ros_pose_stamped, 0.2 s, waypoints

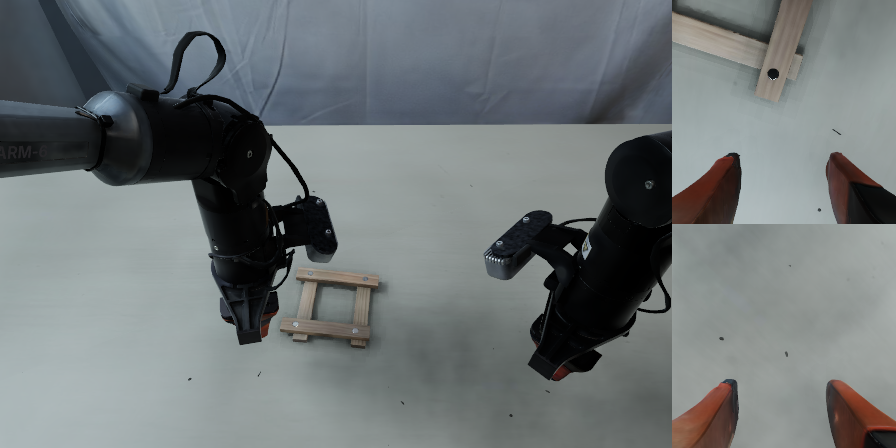R 218 -226 84, -2 -1 -100, 67 -74 -1, 43. L 276 92 69, -3 1 -100, -98 -19 3, 44. Camera -12 -2 497, 70 1 -71, 0 -100 -1
right_pose: {position: {x: 0.2176, y: -0.2256, z: 0.0841}, orientation: {x: 0.932, y: 0.361, z: -0.011, w: 0.001}}
right_gripper: {position: 0.0434}
left_pose: {position: {x: 0.2762, y: 0.0917, z: 0.0685}, orientation: {x: 0.770, y: -0.638, z: -0.015, w: 0.004}}
left_gripper: {position: 0.0436}

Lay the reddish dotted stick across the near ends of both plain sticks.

right_pose: {position: {x: 0.2176, y: -0.2258, z: 0.0841}, orientation: {x: 0.932, y: 0.362, z: -0.011, w: 0.002}}
right_gripper: {position: 0.0436}
left_pose: {position: {x: 0.2791, y: 0.1160, z: 0.0774}, orientation: {x: 0.792, y: -0.611, z: -0.011, w: 0.001}}
left_gripper: {position: 0.0444}
